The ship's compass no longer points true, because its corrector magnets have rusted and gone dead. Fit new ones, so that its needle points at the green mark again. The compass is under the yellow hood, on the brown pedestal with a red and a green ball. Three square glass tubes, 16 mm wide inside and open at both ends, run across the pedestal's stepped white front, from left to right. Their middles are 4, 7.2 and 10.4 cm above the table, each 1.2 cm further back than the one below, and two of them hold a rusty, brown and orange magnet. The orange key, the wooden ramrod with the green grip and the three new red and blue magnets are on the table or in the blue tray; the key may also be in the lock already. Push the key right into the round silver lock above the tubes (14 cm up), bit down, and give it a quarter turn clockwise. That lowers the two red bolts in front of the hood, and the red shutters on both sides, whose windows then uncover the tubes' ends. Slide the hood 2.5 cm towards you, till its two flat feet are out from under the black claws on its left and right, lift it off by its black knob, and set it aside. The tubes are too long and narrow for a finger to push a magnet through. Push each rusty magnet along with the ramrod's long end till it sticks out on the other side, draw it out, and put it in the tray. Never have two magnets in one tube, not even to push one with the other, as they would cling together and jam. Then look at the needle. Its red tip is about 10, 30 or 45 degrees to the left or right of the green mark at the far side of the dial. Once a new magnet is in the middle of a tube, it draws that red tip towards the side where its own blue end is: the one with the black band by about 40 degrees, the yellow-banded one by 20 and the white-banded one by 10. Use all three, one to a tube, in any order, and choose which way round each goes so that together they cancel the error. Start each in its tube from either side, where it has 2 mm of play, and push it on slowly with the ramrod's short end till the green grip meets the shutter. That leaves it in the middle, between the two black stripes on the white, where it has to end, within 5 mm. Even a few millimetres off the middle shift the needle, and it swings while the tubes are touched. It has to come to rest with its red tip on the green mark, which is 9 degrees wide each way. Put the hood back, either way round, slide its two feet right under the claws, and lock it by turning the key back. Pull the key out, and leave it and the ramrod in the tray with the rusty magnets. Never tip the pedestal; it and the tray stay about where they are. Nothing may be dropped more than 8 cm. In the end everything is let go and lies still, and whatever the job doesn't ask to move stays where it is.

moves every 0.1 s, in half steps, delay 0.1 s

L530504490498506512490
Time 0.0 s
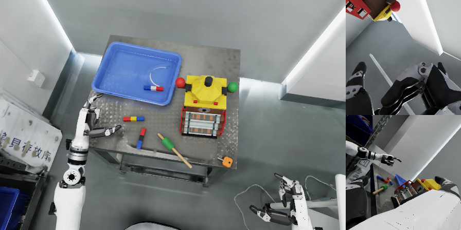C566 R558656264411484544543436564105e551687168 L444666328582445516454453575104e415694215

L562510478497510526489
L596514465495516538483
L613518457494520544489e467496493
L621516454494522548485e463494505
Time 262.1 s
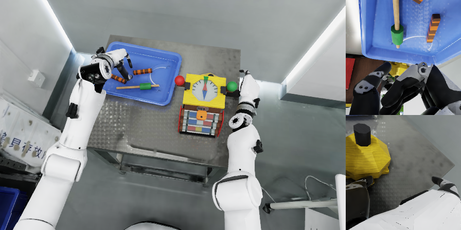C566 R555691373459554573573471562094e534639260 L458672371571571507490500600035e425649279

R496514497
R498512498
R500512498
R500512500
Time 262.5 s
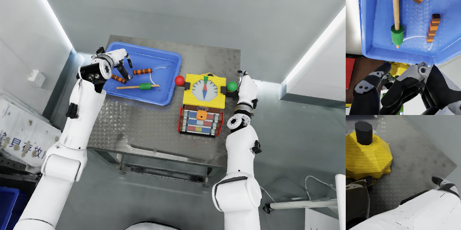C566 R555692373459554573573471562095e534640260 L458672371571571507490500600035e425649279

R500510498
R500508498
R500500500
hold
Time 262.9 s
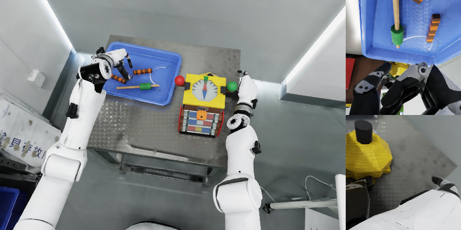C566 R555693373459554573573471562095e534642260 L458672371571571507490500600035e425649279

hold
hold
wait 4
R500504500
R500506500
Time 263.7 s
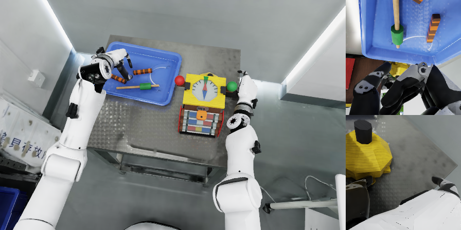C566 R555693373459554573573472562095e535642260 L458672371571571507490500600035e425649279

R500508500
R502510498
R505510497
R505510495
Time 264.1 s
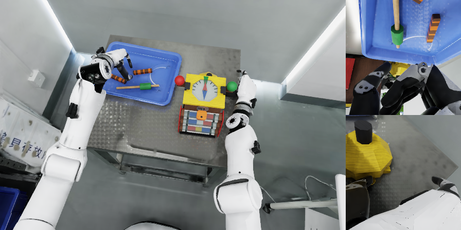C566 R554693374459554573573471562095e535643259 L458672371571571507490500600035e425649279

R509510495
R513510494
R519510491
R526510489
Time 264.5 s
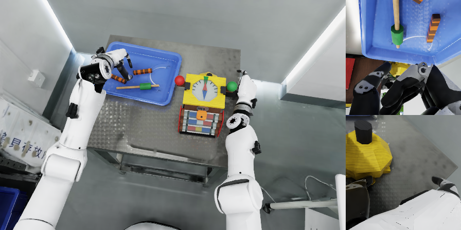C566 R555693373458553573573471562095e536643259 L458672371571571507490500600035e425649279

R532510488
R536510489
R538510487
R538510487
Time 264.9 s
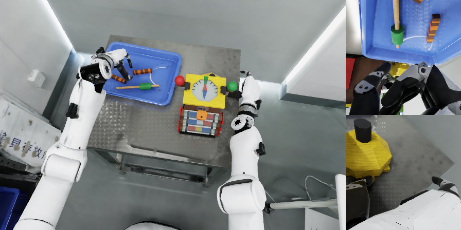C566 R559693372458553573573471562095e538643259 L458672371571571507490500600035e425649279

R536510487
R536510487
R530504490
R525502491
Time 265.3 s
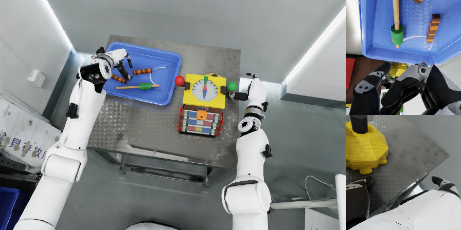C566 R565694370459554573573472562095e540643258 L458672371571571507490500600035e425649279

R521502493
R519502494
R517502494
R515502496
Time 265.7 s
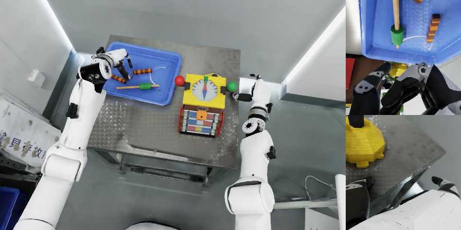C566 R568694369459554573573472562095e542643258 L458672371571571507490500600035e425649279

R513502496
R513502496
R513502496
R510502497
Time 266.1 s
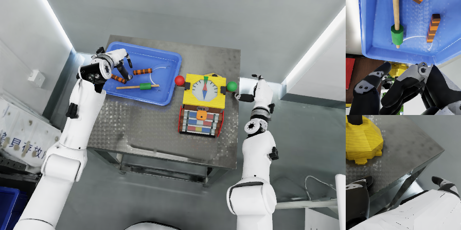C566 R569694369459554573573472562095e543643258 L458672371571571507490500600035e425649279

R506502497
R502502498
R502502498
hold
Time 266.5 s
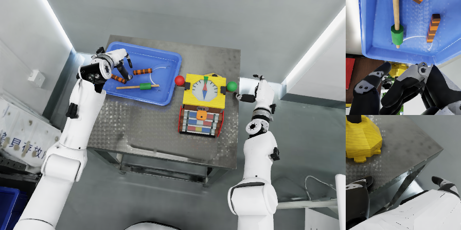C566 R570694369459554573573472562095e543643258 L458672371571571507490500600035e425649279

hold
R503486505502500498468
R507470511502500498468
R508456515502500500468
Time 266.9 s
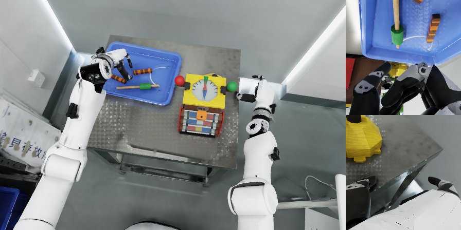C566 R570693369459554573573471562074e543642258 L458672371571571507490500600035e425649279

R510450517500500500487
R509466511500500500495
R505482505
R502496500
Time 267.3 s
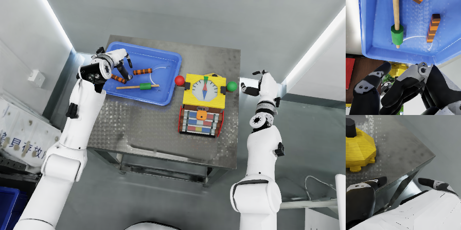C566 R572686371459554573573472562050e544639259 L458672371571571507490500600035e425649279

hold
R500496502
R500496502
hold
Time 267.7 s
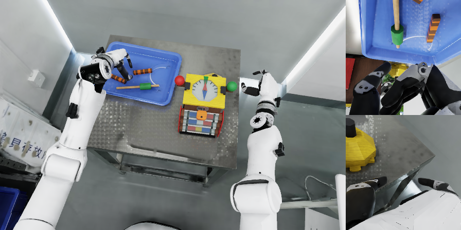C566 R571686371459554573573471562050e544639259 L458672371571571507490500600035e425649279

hold
hold
R502498502502500502500e504504499
R501490506503502510500e511510493
R501486508503504521500e520516489
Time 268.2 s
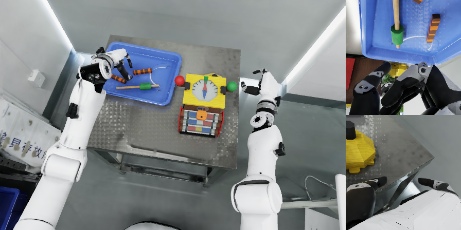C566 R571685372457552574574473562050e545639258 L458672371571571507490500600035e425649279

R492480511502502529500e530524484
R479478507501498536500e539532477
R466480501501492540500e542538471
R448478497499488540500e552552461
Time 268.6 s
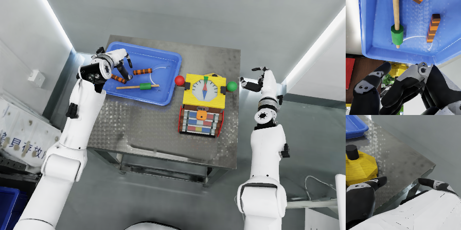C566 R569682373446540574578491562050e549639257 L458672371571571507490500600035e425649279

R432474495497484538500e559574450
R423476490495482538500e558592443
R424470492498482532500e550608442
R440468498501484522500e534620444
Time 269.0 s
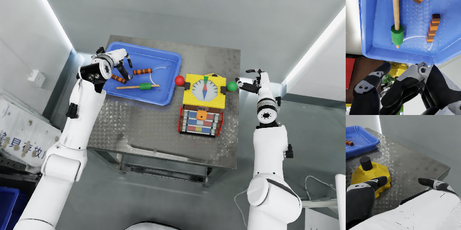C566 R562681372436533570575506566050e555634256 L458672371571571507490500600035e425649279

R460470501502490512500e515628452
R480476501503494506500e500626458
R494488499e486618466
R504494499e477602475
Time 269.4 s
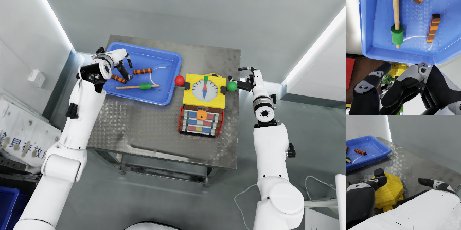C566 R556677372431528567571509570050e560638253 L458672371571571507490500600035e425649279

R508502497e472586482
R511508495e471566488
R507514495e475546493
R503518494e484526496
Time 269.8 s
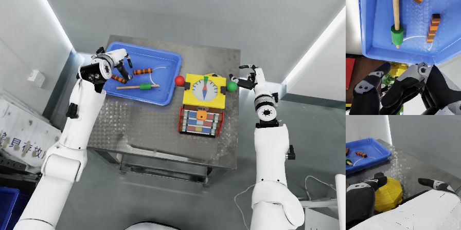C566 R558676372432528567572508569050e559646250 L458672371571571507490500600035e425649279

R494516497
R494506499
R496500499
R496500501
